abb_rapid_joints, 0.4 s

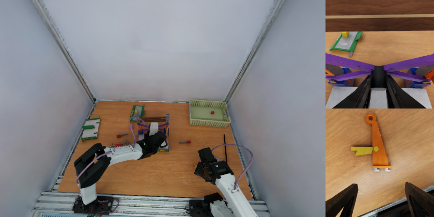R joints 15 52 37 -66 8 42, 148 -290 91, 18 -9 -98, -47 -88 -1, 65. L joints -51 111 68 1 -47 -32, 395 12 118, 88 7 -46, 6 -100 -4, 20. Camera -51 -64 895, 63 2 -77, 3 -100 0
T_ROB_R: MoveAbsJ [15.1,51.8,37.3,-66.3,8.1,42.2], vmax, fine, tool0;
T_ROB_R: g_MoveTo 65.5;
T_ROB_L: MoveAbsJ [-51.2,111.2,67.8,0.6,-47.1,-31.9], vmax, fine, tool0;
T_ROB_L: g_MoveTo 20.4;

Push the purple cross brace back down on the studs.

T_ROB_R: g_MoveTo 66.0;
T_ROB_L: MoveAbsJ [-51.0,111.3,68.5,-1.1,-45.9,-32.6], vmax, fine, tool0;
T_ROB_L: g_MoveTo 0.0;
